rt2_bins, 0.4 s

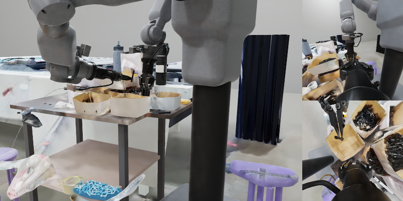R 342 -58 40, 3 11 -99, 93 -36 -1, 17. L 339 37 149, -25 -94 -22, -96 27 -7, 5. Camera -430 880 285, 60 -77 -20, -79 -62 0

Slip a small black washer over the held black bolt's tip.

0 129 128 125 128 128 127 206 128 128 128 128 128 128 255
